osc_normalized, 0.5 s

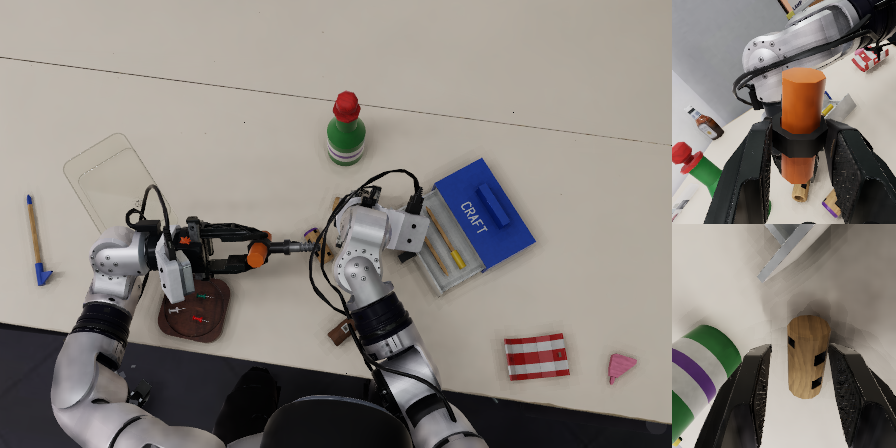R 362 15 20, 42 8 -90, -90 14 -41, 33. L 259 125 153, 15 -99 6, -77 -16 -62, 28. Camera 88 7 970, 25 3 -97, 14 -99 0

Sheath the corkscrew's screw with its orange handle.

[0.055, -0.129, 0.209, -0.068, -0.158, -0.010, 0.14, 0.001, 0.001, 0.002, 0.000, 0.000, 0.000, 1.00]
